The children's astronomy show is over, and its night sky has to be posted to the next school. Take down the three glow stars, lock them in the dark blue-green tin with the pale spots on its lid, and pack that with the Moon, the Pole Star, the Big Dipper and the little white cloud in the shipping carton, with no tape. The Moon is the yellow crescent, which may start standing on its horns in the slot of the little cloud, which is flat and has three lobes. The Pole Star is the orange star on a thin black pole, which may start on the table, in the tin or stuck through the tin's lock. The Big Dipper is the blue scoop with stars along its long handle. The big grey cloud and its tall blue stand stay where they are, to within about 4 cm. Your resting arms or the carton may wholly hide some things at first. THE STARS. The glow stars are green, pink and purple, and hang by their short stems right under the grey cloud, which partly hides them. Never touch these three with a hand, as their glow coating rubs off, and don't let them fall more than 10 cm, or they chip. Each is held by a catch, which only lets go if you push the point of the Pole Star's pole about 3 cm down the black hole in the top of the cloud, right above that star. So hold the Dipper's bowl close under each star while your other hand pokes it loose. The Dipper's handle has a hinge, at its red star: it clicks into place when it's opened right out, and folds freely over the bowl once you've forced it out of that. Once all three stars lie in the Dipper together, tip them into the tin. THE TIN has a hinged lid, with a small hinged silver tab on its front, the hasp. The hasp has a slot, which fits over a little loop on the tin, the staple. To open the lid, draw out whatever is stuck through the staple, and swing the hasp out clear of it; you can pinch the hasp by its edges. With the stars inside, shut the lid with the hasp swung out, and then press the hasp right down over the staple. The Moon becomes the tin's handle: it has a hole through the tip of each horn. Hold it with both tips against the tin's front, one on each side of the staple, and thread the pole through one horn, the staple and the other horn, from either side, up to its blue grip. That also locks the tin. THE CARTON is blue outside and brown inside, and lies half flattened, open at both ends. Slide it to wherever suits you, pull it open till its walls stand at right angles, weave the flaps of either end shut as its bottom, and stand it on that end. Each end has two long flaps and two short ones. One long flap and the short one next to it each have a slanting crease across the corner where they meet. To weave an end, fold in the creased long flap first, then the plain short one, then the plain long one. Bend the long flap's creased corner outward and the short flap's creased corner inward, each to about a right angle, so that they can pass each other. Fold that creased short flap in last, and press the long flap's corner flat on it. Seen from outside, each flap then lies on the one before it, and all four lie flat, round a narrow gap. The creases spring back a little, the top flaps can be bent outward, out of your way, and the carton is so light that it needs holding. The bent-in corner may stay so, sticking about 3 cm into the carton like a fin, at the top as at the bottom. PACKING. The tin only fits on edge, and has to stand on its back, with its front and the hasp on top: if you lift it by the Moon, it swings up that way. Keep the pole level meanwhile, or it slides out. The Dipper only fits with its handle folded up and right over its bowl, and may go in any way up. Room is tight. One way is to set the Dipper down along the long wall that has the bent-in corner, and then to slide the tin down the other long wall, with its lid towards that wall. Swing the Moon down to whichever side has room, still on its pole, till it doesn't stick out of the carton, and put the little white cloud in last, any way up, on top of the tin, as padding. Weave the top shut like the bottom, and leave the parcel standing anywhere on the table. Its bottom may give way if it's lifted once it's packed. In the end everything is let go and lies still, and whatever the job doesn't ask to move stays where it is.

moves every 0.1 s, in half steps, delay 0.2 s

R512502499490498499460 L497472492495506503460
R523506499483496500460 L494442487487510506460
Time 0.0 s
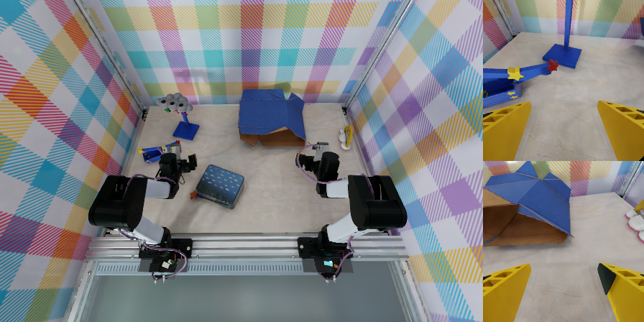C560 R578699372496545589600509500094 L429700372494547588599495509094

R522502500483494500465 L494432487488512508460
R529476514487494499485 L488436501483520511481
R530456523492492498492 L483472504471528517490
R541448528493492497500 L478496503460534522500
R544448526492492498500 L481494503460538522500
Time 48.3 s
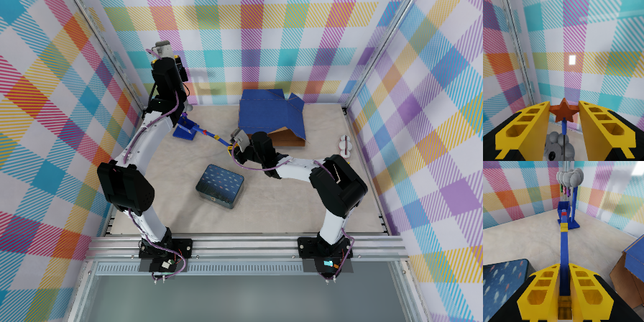C560 R487679370423535553556500583010 L435607413465497594594500535039

R502508518 L500514493
R505510518498498497490 L500514493
R504514517 L501512490
R502514511 L501508490
R499514506 L501504490
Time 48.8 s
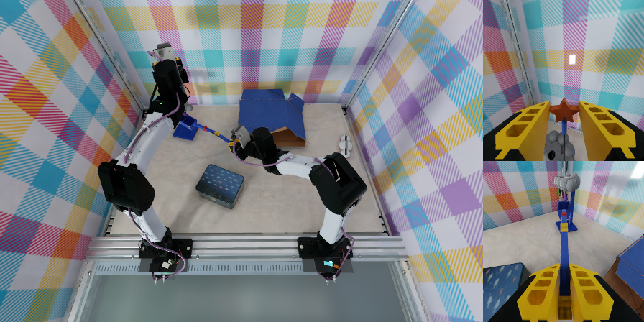C560 R487677374422534553556499583010 L435609413465497594594500535039

R499516503 L501498490
R499514503 L499498488
R498514504 L499500488
R498514504 L499498488
R499512503 L501490490
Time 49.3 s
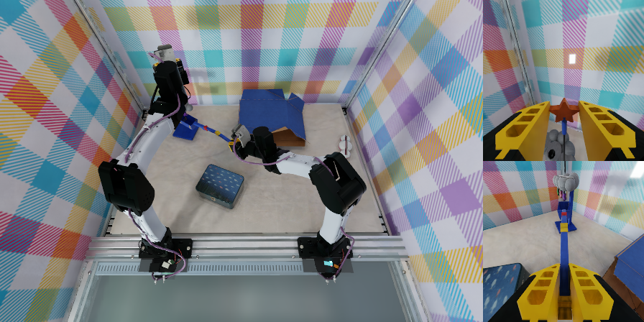C560 R487677374422535553556499583010 L435610413465498594594501535039

R500508500 L501484490
L500488493
L501494497
hold
L501506502
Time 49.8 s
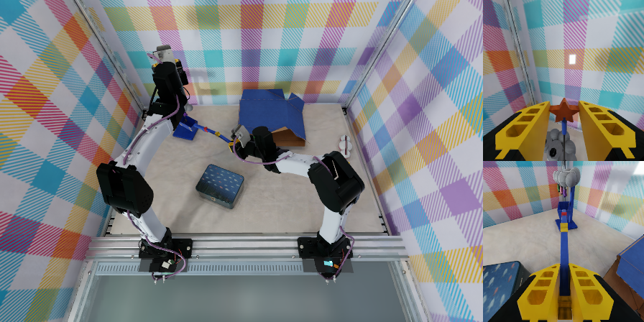C560 R487679374422536551555500583010 L434609412465497594594500535039

L501506502
L499506503
L499506503
L499506503
L501506502
L499506503
L499506503
L501512504
L502516503500500500490
L502522503
L502524503
L501518502
L500514500
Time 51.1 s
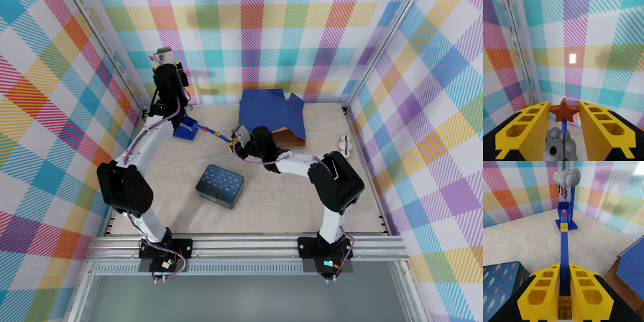C560 R487679374422536551555500584010 L434612412464498593593501536039

L500514500
L500520500
L499514498
L499512498
L499510498
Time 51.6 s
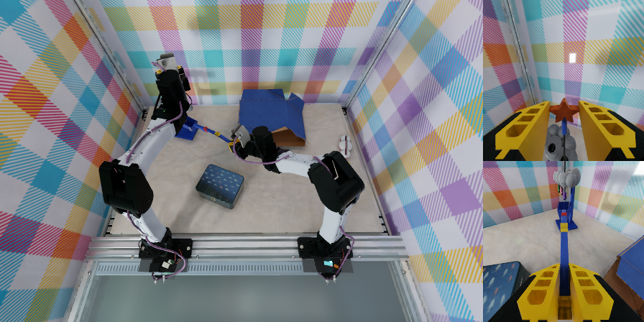C560 R487679374422536551555500584010 L435617412465498593593501535039

L499510498
L499512498502500499490
L499506498
hold
hold
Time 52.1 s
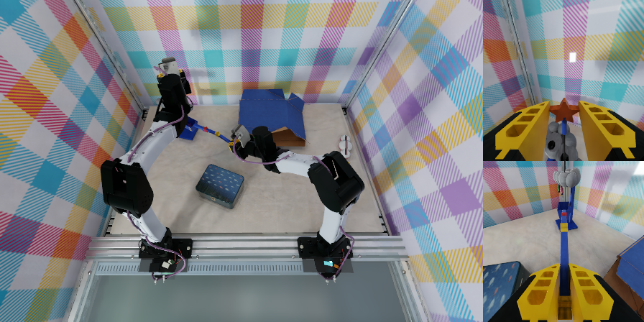C560 R487679374422536551555500584010 L435620412464498593593501536039

hold
hold
L502496499
L502496499
L502496499
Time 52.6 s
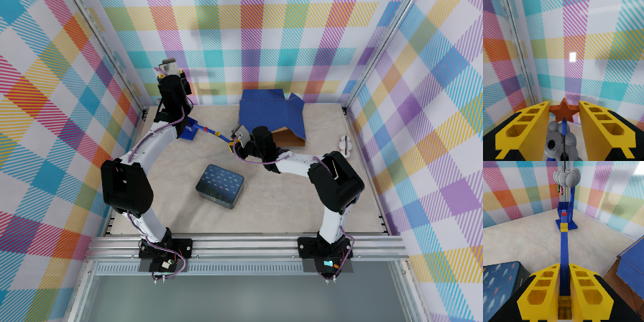C560 R487679374422536551555500584010 L435620412464498593593501536039

L499496498
L499496498
L502496499
L502496499
L499496498
L499496498
L500496500
R492502503 L502480499496502501490
R484502506501502502490 L500464500491502501490
R480504509 L501436497494502502490
R478504510 L501416497497502499490
R480498506 L502440499
R477492506 L504472502494502502490
R476490507 L507502507492504503490
R473490511501504504490 L490514514492504503490
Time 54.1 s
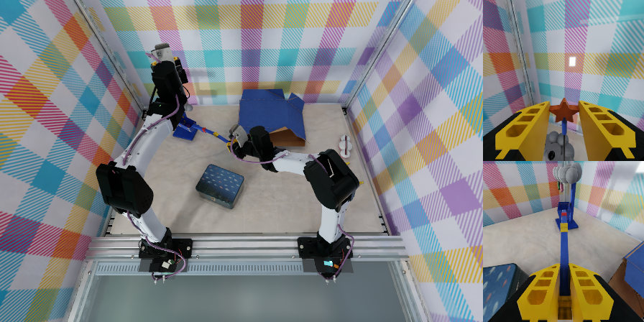C560 R485681376422537551555500584010 L434606411464494593593498535039

R474494508 L476512518494506502490
R480496506 L470514520494506502490
R483498504 L469516518494504502490
R488498503 L481518518494504502490
R489500502499504503490 L487520516494506502490
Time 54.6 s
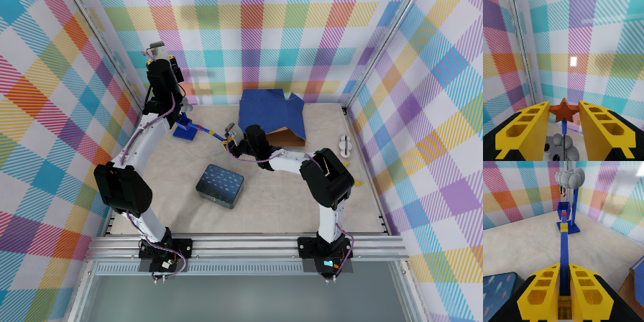C560 R481680377421535551554500584010 L430606412463495593593498537039

R489502502 L488522518494506502490
R489502502 L485522517492504503490
R488496503 L487524516492504503490
R488492503 L488526518492504503490
R489492502 L492526517492504503490
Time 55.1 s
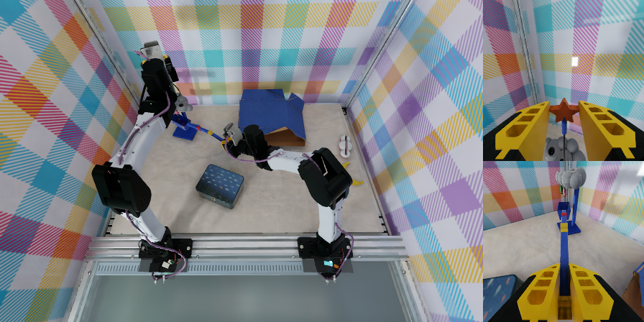C560 R479680377421535550554500584010 L426606412463495593593499537039

R493496500 L497526517493506500490
R496500501 L501526516493506500490
R496500501 L504526517492506503490
L503526515491506501490
L501526516491504501490
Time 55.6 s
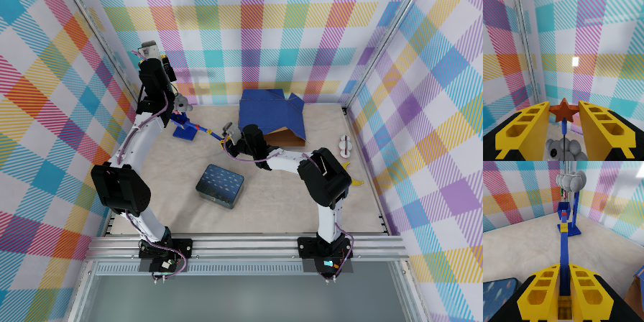C560 R478679377421534551554500584010 L424606413462495593593499537039

L500526514493504500490
L502524513493502500490
L503524512493502500490
L503524512493500500490
L502520511
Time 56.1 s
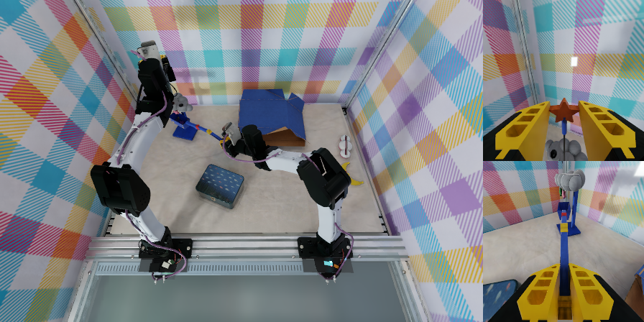C560 R478679378422534552556501583010 L424607413464495593593499536039

L502512506
hold
L501490497
L499488496
L499490496
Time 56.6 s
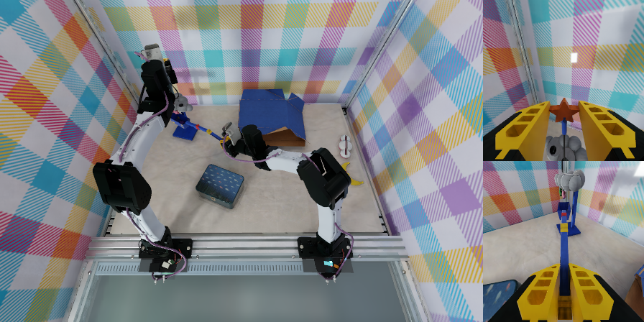C560 R478679378422534552556501583010 L424611415464499593593501536039

L499490496
L499490496
L499490496
L501490497
L501490497
L501490497
L498496501504500499490
L498500504
L498508504
L499516503
L499524503
L499534503
L499534503503500501490
L498530501
L500524500
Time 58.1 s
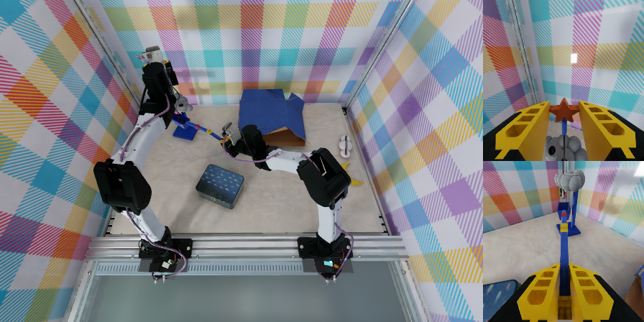C560 R478679378422534552556501583010 L424613415464498593593500536039

L499518498
L499520498
L499522498502500499490
L499522498
L499516498
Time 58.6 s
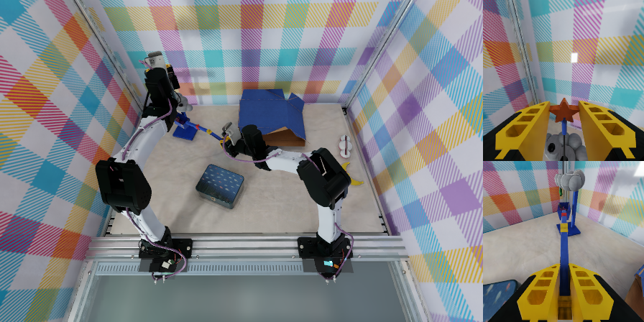C560 R478679378422534552556501583010 L424617415464498593593501536039

L499514498
L499508498
L499506498
L499506498
L499506498
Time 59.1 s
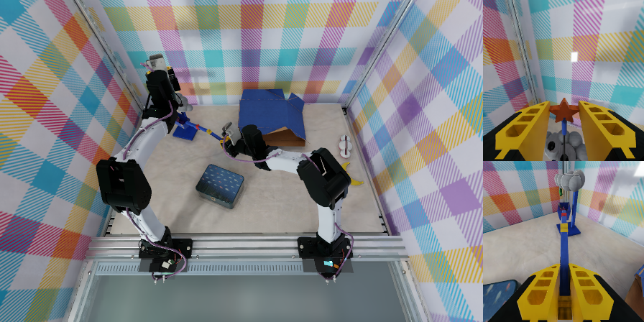C560 R478679378422534552556501583010 L424619415464498593593501536039

L499504498
hold
L499496498
L499496498
L499496498
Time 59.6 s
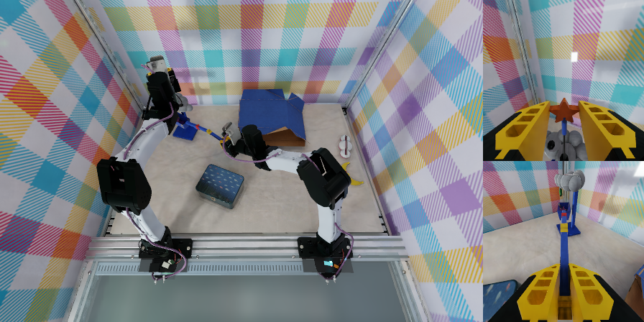C560 R478679378422534552556501583010 L424620415464498593593500536039

L499496498
L501496497
L501496497
hold
L501496497
R489504505 L501480497496502501490
R478506510 L501466497489502502490
R468508514502502499490 L501436497494502502490
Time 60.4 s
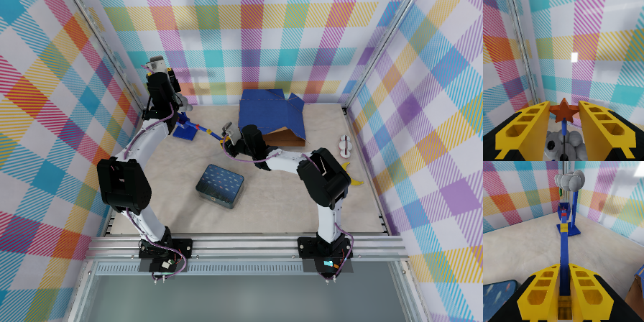C560 R478679378422534552556501583010 L424620415464498593593500536039

R465510512 L501412497
R476508507 L499436498
R477508508 L501472502494502502490
R476508511 L504508507491504504490
R470508513498502497490 L489520512489504505490
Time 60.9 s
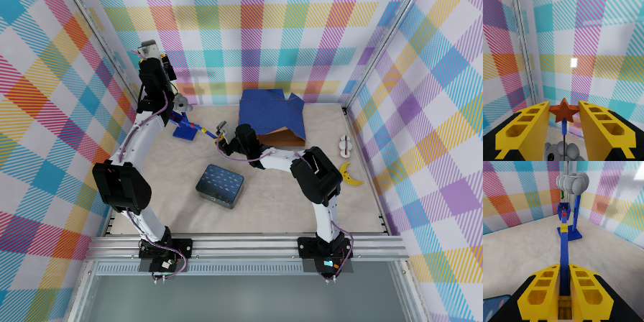C560 R471679380421532553555499583010 L424605414464493593593496536039

R472514509497500495490 L475520517489504505490
R479518505494500492490 L468522517489504505490
R487522502493500493490 L470524516489502505490
R491524501492502491490 L480526516489502505490
R493526500493502493490 L487528516489502505490
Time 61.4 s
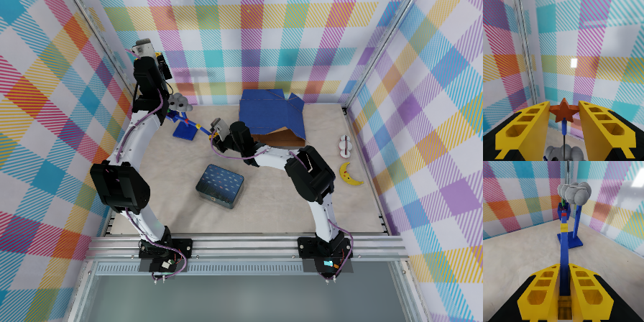C560 R466676383421529553555497583010 L420605415464493593593497535039

R492524498493500493490 L487528516489502505490
R492524498493500493490 L484530516488500503490
R492522498493500493490 L482532517488500503490
R492520498493500493490 L483532518488500503490
R496522498493500493490 L488532518488502503490
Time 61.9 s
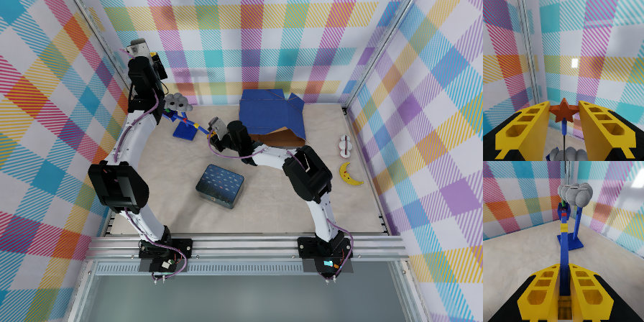C560 R464676384421529554555497583010 L416605415464493593593497536039

R499524496493500493490 L495532518488502503490
R502526496493500493490 L498532518486502504490
R502528496492500491490 L501532519486502504490
R502528496492500491490 L501532519487502506490
R502528496493500493490 L500532517487502506490
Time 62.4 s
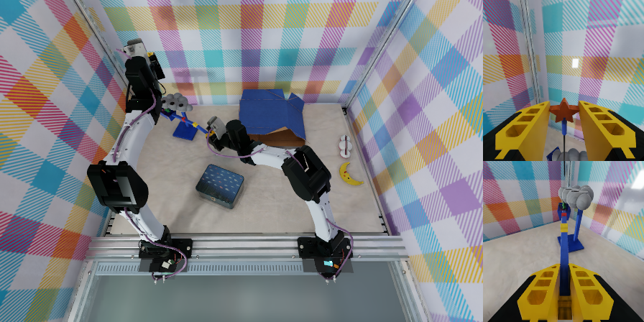C560 R463675384421528554555497583010 L414605415464493593593496536039

R502524496493500493490 L500532517488500503490
R502516496495502496490 L499524513489500505490
R501508497 L500512507493500504490
L500496500
L499486496
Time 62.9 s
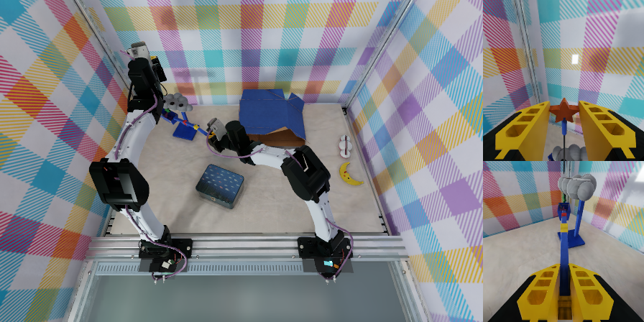C560 R463679384422533553555498583010 L414611418465499594594500535039

L499486496
L499490496
L499490496
L499492496
L498492497
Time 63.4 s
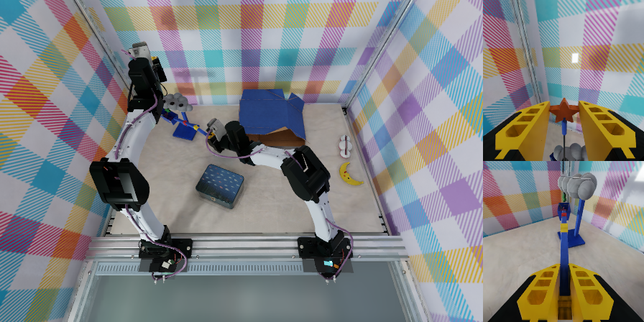C560 R463679384422533553556498583010 L414610418465499594594501535039

L499492496
L501492497
L501492497
L500496500
L499502503506500498490
L499510503
L499518503
L499532503
L499540503
L501542502
L500538500
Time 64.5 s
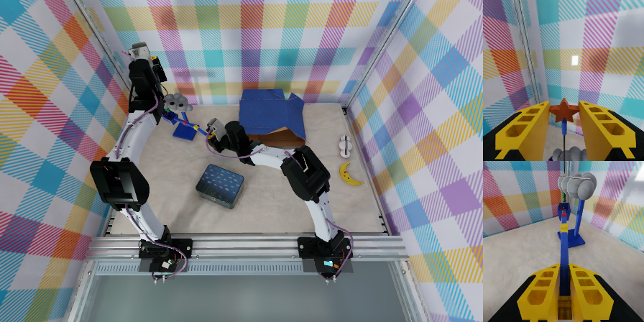C560 R463679384422533553556498583010 L414611418465496594594500535039

L500532500
L501528497
L502534499
L502540499496500498490
L502542499493500497490
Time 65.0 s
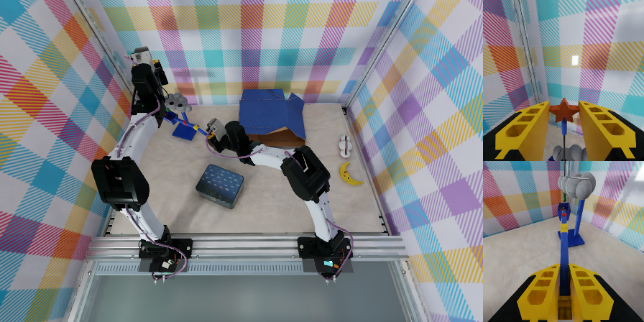C560 R463679384422533553556498583010 L414614418465495593594500535039

L502532499
L503528498
L503526498
L503524498
L503524498
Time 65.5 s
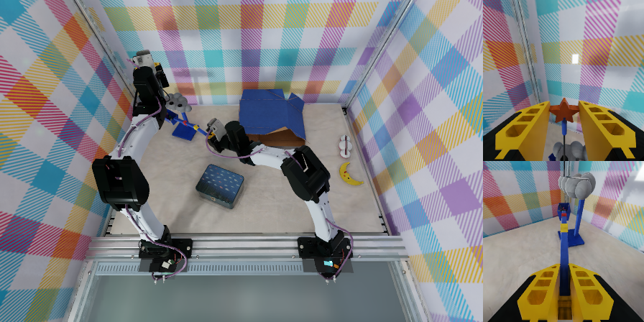C560 R463679384422533553556498583010 L414617418465496593594501535039

L503524498
L502520496
L502512496
L502508496
L501504497
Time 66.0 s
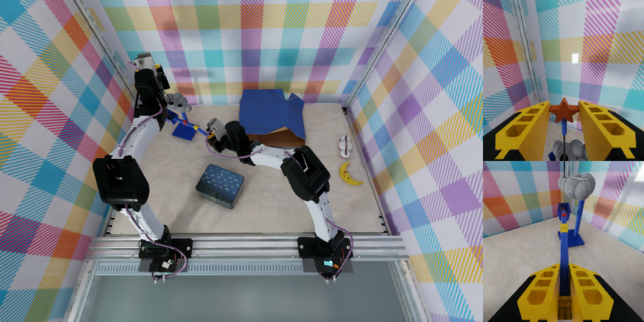C560 R463679384422533553556498583010 L414619418465496593594501535039

L501504497
L501504497
hold
L499504498
hold
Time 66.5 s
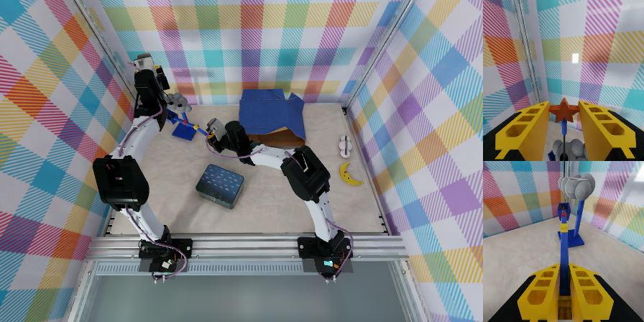C560 R463679384422533553556498583010 L414619418464497593593500536039

hold
R500500500 L500488500494500502490
R501498502 L500472500488500501490
R512494478503502501490 L500440500491500501490
R522492454 L500410500501500502490
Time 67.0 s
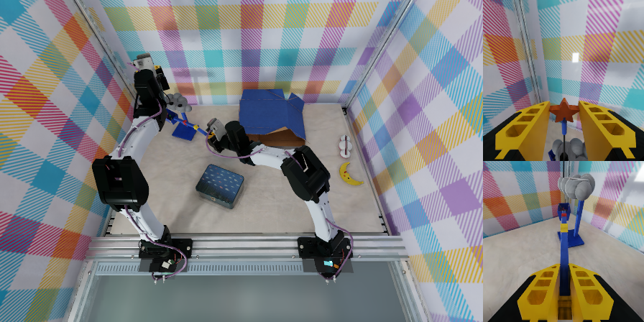C560 R463679384422533553556498583010 L414620418464499593593500536039

R521488457 L500420500507500503490
R520458448505504504490 L501448504508500502490
R521426445509504511490 L501478509506500501490
R530422444509506511490 L487478485506500501490
R527426451509504511490 L474466457509498499490
